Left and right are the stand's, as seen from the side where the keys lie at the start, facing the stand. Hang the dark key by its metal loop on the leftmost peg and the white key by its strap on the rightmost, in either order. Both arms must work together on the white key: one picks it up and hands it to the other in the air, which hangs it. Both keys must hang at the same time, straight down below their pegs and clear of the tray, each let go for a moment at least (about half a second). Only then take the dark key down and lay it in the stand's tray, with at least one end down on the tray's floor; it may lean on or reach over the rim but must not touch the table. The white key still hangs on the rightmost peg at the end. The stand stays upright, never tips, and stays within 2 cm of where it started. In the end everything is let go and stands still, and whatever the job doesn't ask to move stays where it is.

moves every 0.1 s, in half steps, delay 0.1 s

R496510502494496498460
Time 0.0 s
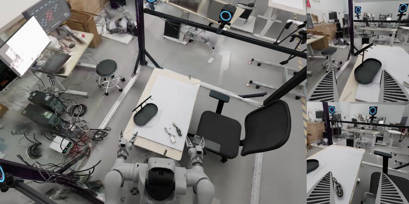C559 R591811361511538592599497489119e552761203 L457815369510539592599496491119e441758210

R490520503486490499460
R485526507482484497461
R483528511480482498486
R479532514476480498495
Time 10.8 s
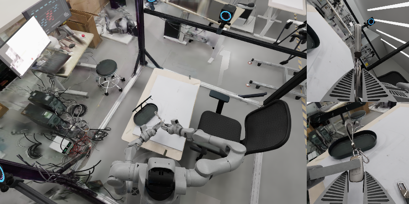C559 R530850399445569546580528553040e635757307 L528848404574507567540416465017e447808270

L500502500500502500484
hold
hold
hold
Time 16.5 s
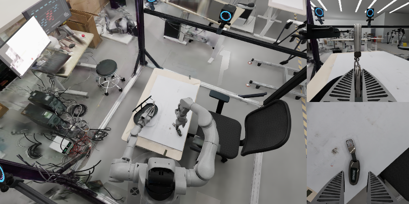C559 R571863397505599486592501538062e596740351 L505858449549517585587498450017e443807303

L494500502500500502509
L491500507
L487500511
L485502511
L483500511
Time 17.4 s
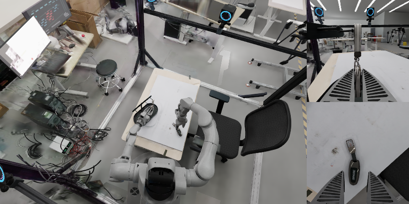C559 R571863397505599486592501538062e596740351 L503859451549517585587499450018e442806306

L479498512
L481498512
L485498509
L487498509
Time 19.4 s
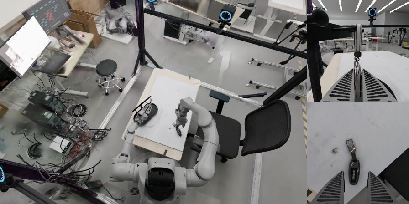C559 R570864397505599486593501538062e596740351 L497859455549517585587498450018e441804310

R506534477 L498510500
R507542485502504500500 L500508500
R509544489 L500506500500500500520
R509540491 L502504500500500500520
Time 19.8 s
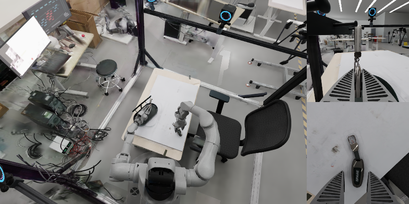C559 R570870393504599486594501535062e599742350 L497860455549517586587499450020e441804311

R508528495 L502502500500500500514
R506520496 L502498502
R506512498 L504498502
R506506500e492498503 L504498502
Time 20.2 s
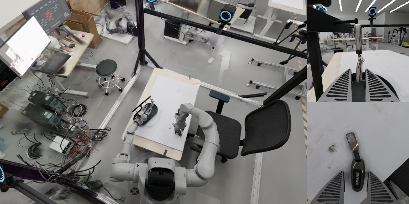C559 R570874392504599486594501535062e599744349 L497861455549517586587499450035e441804311

R506502502500498498460e492494505 L497496486
R498498506500500500460 L490494473
R500498504500500500460 L482496455
R504500500500500500460 L484496445496498500500
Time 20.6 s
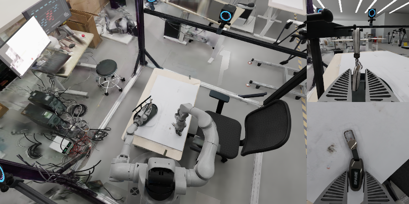C559 R571875392504599486594501535042e598744350 L496859452549516586587499450035e440805306

R502500500500500500460 L499484440490494501500
L513470441486490503500
L516476455490492503500
R500486502 L521472460488492503500
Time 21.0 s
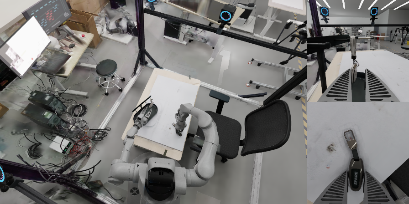C559 R571875392504599486594501535042e598744350 L496853442545521587589497455035e439808290

R500472500 L523458464484490505500
R500466500 L527450464484490503500
R492454503504500502490 L516432475480486506500
R482442503506500504490 L507410485474482506500
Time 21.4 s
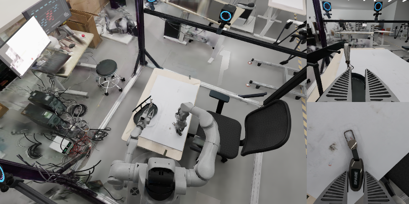C559 R571870392504599486594501535042e600740349 L501843435538532587592495462035e443809282

R469454511513500509490 L500404494478482506500
R459470515517498513490 L496412500482484505500
R455478512517500513490 L494420504484486503500
R475486510511500507490 L496446506492492501500
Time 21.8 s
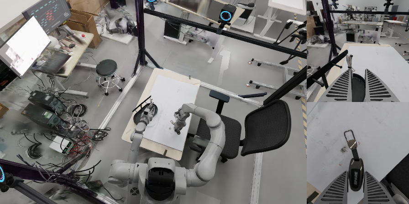C559 R565863393499600495593503537042e607734346 L501827433526547584596494473035e452810290

R463488511515500511490 L479454514492492503500
R441488517523498516490 L455456516488490505500
R449488512521498514490 L459454517492490503500
R455490510517500513490 L453472520494494502500
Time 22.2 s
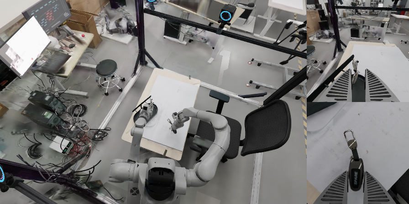C559 R556861395491599507592506538042e614732342 L495818435520553583598495480035e458808302

R451490512519500513490 L453488520490496499500e577482538
R447490512521498514490 L438492525488496499500e554480550
R466494505513500511490 L455492518492496499500e531484538
R466496503513500509490 L459488519496496498500
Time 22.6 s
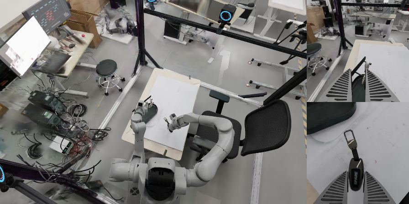C559 R547860397482596519591509540042e619734338 L485815439516557580599495484035e467806309

R455494510517498511490 L444492523494496500500
R446494506519498514490e522536474 L432490528494494502500
R466494505513500511490e516530479 L459490519
R469500494509502511490 L455492518496496502500
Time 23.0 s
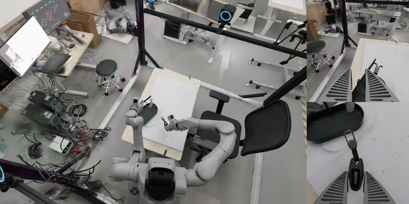C559 R539858399475592530590511543042e622738334 L474814443514560579599495487035e467803316

R456494506517500513490 L437496521492496503500
R448496504519498514490 L430490528494494502500
R468502499511500509490 L453490520
R462502497513500511490 L453492518496496502500
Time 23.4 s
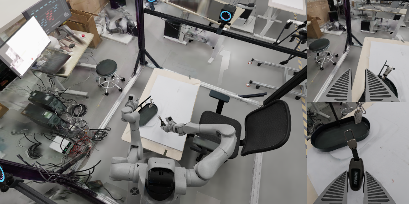C559 R530857401467585540588513545042e624743331 L463813447511563577599495490035e463800323

R440496507523498516490 L439494521492496503500
R454502496515500513490e503546482 L451492518496496502500
R453504494515500513490e498552480 L479492508
R438496505524498518490 L496498502e522498500
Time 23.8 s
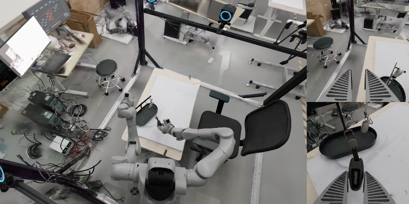C559 R521855403459576551586514548042e624750329 L455812450509566575600496492035e460797328

R452500498515500515490 Le528498500
R452502500517500513490 L506500502
R439494509525498516490
R452502498515498513490
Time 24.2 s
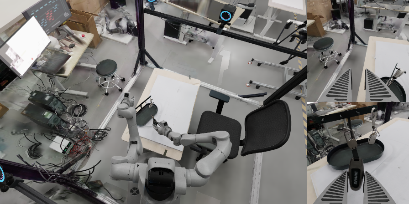C559 R509853405451562562584515552042e622760326 L455811450508565575600496492035e463797328

R452504498515500513490
R437494509526498518490e466574481 Le520498500
R450498502517498515490e472560480 Le522498500
R454510496513498513490 L508500499
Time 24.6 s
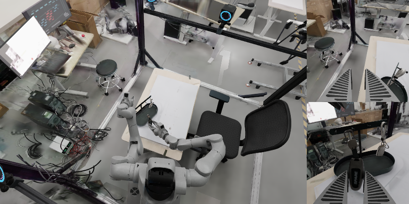C559 R499852407444546569582515556042e616771325 L454811450508566575600497492035e464797328

R435492509524498518490
R448498500515498513490
R452506500509498509490
R449496516513500511490e452550482
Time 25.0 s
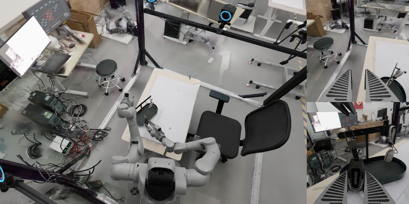C559 R489852408440533573580515559042e609781322 L455811450508566575600496492035e465797328

R457500510511498509490e460544481
R470514504
R473506516
R475502518
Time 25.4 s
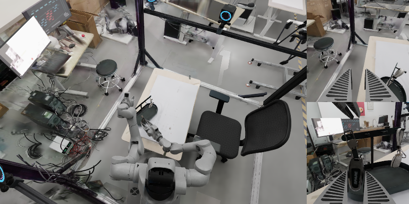C559 R482852411438526574578515560042e602788320 L455811450508566575600496492035e465797328

R479504514500500502490
R487502509
R491502507
R491500509
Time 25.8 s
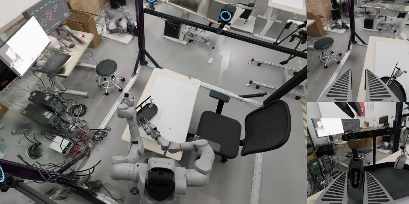C559 R479853413438525574578515561042e598789321 L455812450508566575600496492035e465797328

R491500509
R491500509
R491502509
R491502509
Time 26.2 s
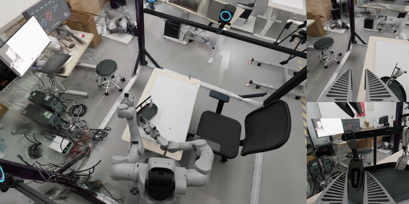C559 R477853415438525574578515561042e596790321 L455812450508566575600496492035e465797328

R493500507
R496500504
Re495508492
hold
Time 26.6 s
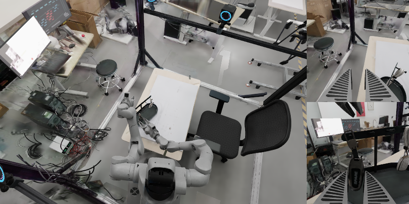C559 R476853416438525574578515560042e595790321 L455812450508566575600496492035e465797328

R500504496
hold
hold
R496502504500500502507
R493504511
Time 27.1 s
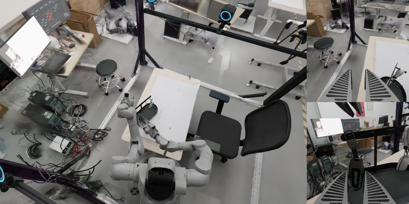C559 R476854416438525574578516560042e595791321 L455812450508566575600496492035e465797328

R491502515
R491500515
R491500513
R491500513
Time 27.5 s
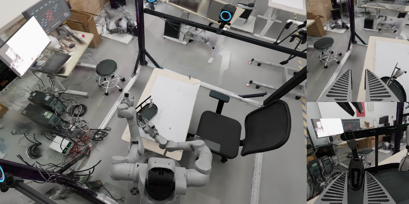C559 R474854418437525574578516561042e593792321 L455812450508566575600496492035e465797328

R491500511
R491500511
R491500511
R491500513
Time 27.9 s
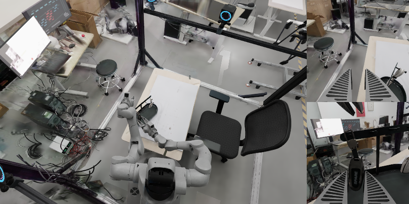C559 R472854419437524574578516561042e591792321 L455812450508566575600496492035e465797328

R493500513
R493500511
R491502511
R491502511
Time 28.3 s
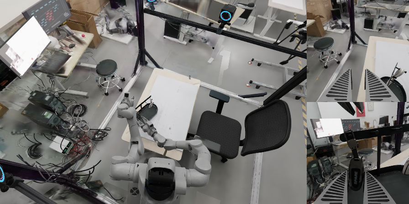C559 R471854421437524574578516561042e589793321 L455812450508566575600496492035e465797328

R493500511
R493500511
R493500511
R493500511
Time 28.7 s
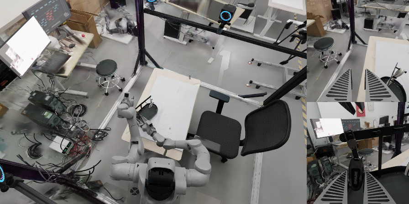C559 R469854422437524574578516561042e587793322 L455812450508566575600496492035e465797328

R497500508
R498500504
hold
R500502504
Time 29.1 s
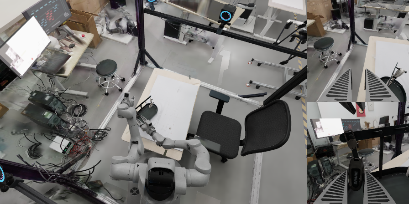C559 R468854423437524574578516561042e585793322 L455812450508566575600496492035e465797328

R502502504
R502500504
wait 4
R500504500500500500490
R500506500
